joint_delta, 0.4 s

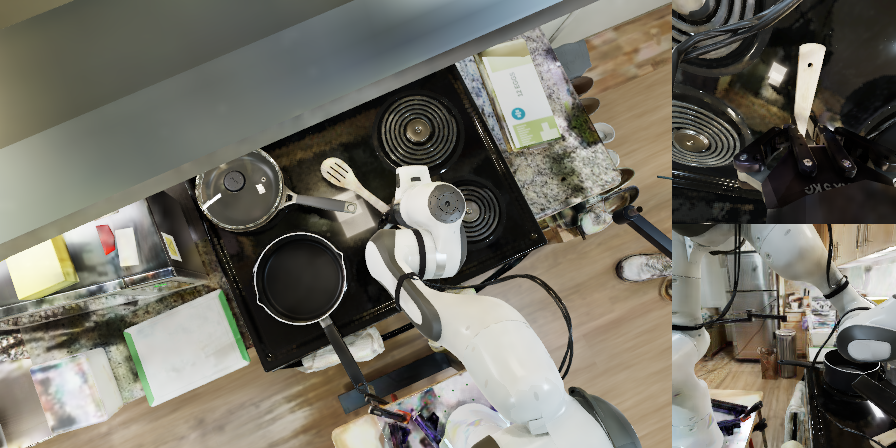R joints 7 11 -11 -129 20 150 -46, 583 -22 95, 19 11 -98, -46 89 1, 23. Camera 452 177 1271, 13 -6 -99, -41 -91 0

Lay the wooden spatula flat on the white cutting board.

R480458487528479422454477
